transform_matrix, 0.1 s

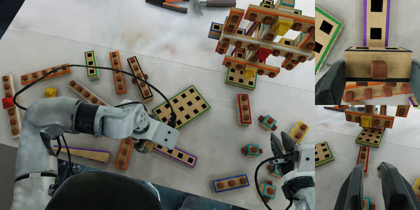R 296 -283 143, 91 28 -31, 30 -96 0, 21. L 237 25 50, -5 -22 -97, -98 18 1, 63. Camera 90 -33 687, 37 9 -92, 24 -97 0
right matrix: 0.300 0.295 0.907 0.296 0.091 -0.955 0.281 -0.283 0.950 -0.002 -0.313 0.143; gripper: 0.021
left matrix: -0.170 -0.984 -0.046 0.237 -0.959 0.176 -0.221 0.025 0.226 0.007 -0.974 0.050; gripper: 0.063

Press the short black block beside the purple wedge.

right matrix: 0.299 0.295 0.908 0.296 0.090 -0.956 0.280 -0.283 0.950 -0.002 -0.313 0.143
left matrix: -0.169 -0.984 -0.051 0.236 -0.959 0.176 -0.222 0.025 0.227 0.012 -0.974 0.049; gripper: 0.082
